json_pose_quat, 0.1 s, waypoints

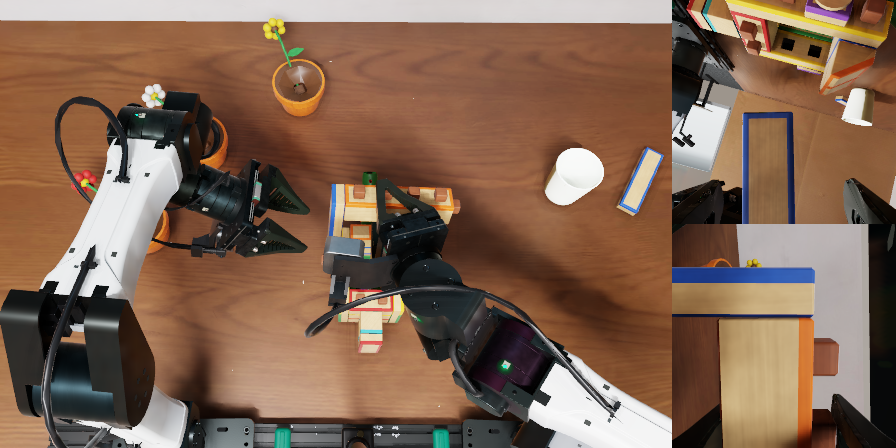R 277 -25 282, 91 32 -27, 30 -5 95, 43. L 269 82 216, -16 -83 -53, 96 -1 -28, 56. Camera 24 31 901, 34 0 -94, 0 -100 0
{"right": {"position": [0.277, -0.025, 0.282], "rotation": [0.310, 0.506, 0.614, 0.520], "gripper": 0.043}, "left": {"position": [0.269, 0.082, 0.216], "rotation": [0.240, 0.575, 0.661, -0.419], "gripper": 0.056}}

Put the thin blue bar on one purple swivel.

{"right": {"rotation": [0.309, 0.506, 0.616, 0.518], "gripper": 0.000}, "left": {"position": [0.254, 0.050, 0.203], "rotation": [0.244, 0.565, 0.667, -0.419], "gripper": 0.055}}
